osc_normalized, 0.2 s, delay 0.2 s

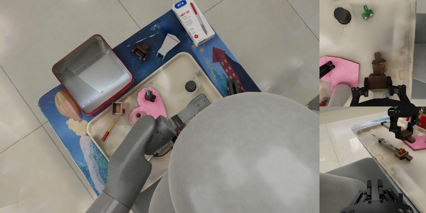R 33 -116 46, 41 84 -34, 90 -44 0, 12. L 181 -21 76, 2 -24 -97, -100 -5 -1, 36. Camera 107 74 1241, 13 -9 -99, -59 -81 0

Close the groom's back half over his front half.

[0.000, 0.000, 0.000, 0.000, 0.000, 0.000, 0.67, -0.010, -0.016, -0.034, -0.009, -0.001, 0.043, 0.15]
